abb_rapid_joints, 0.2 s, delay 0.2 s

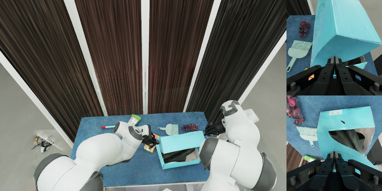R joints -6 14 -30 -117 42 99 -11, 479 -405 221, 3 66 -75, -100 -1 -5, 1. L joints -36 -2 6 -144 -81 142 79, 416 -80 210, 7 -73 -68, -100 -8 -2, 1. Camera -42 -16 1154, 69 3 -73, 3 -100 -2
T_ROB_R: MoveAbsJ [-5.5,14.2,-29.6,-117.3,41.6,99.4,-10.8], vmax, fine, tool0;
T_ROB_R: g_MoveTo 1.2;
T_ROB_L: MoveAbsJ [-35.7,-2.2,6.4,-143.6,-80.5,142.5,79.3], vmax, fine, tool0;
T_ROB_L: g_MoveTo 1.2;

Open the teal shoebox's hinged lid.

T_ROB_R: MoveAbsJ [-4.7,19.1,-26.7,-107.7,42.9,96.0,-2.9], vmax, fine, tool0;
T_ROB_R: g_MoveTo 0.0;
T_ROB_L: MoveAbsJ [-32.5,0.6,8.9,-135.6,-72.5,137.1,71.8], vmax, fine, tool0;
T_ROB_L: g_MoveTo 0.2;
